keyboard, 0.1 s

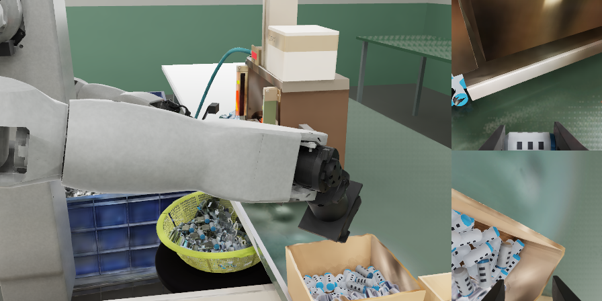R 197 397 666, 38 78 50, 49 -63 61, 32. L 2 476 1290, 87 43 -24, -25 -2 -97, 32. Camera 527, 0 35 93, 100 0 0

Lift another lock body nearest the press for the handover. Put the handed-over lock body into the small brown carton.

R> a11 f2 w21 i2 q3 l1 L> d1 r3 s23 e5 x32
